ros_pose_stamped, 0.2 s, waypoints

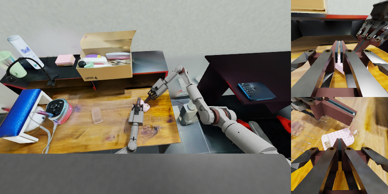R 584 -13 43, -31 63 -71, 90 44 1, 0. L 576 37 75, 99 -7 -12, -7 -100 0, 5. Base. Head 0 55. Camera 114 -3 765, 58 -1 -82, 0 -100 1
right_pose: {position: {x: 0.5842, y: -0.0131, z: 0.0430}, orientation: {x: -0.487, y: -0.786, z: -0.204, w: 0.323}}
right_gripper: {position: 0.0000}
left_pose: {position: {x: 0.5756, y: 0.0372, z: 0.0754}, orientation: {x: 0.748, y: -0.027, z: 0.663, w: 0.026}}
left_gripper: {position: 0.0046}
base: {forward: 0.0000, left: 0.0000, turn_left: 0.000}
head: {pan: 0.000, tilt: 0.958}

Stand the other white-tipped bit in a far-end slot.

right_pose: {position: {x: 0.5821, y: -0.0137, z: 0.0403}, orientation: {x: -0.488, y: -0.786, z: -0.202, w: 0.322}}
left_pose: {position: {x: 0.5745, y: 0.0356, z: 0.0698}, orientation: {x: 0.746, y: -0.027, z: 0.665, w: 0.025}}
left_gripper: {position: 0.0010}
base: {forward: -0.0003, left: 0.0001, turn_left: 0.000}
head: {pan: 0.000, tilt: 0.956}
